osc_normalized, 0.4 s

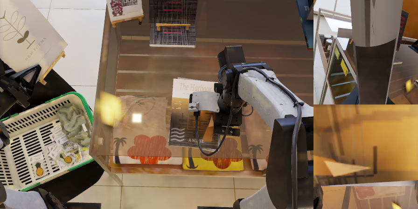R 281 -196 37, 0 -2 -100, 100 -6 0, 98. L 344 297 166, 84 -53 -10, -46 -80 38, 12. Camera 6 -12 792, 37 0 -93, 3 -100 1

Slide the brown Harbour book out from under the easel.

[0.010, 0.046, -0.004, -0.002, 0.000, -0.058, -1.00, 0.002, -0.008, 0.007, 0.003, -0.007, -0.008, 0.89]
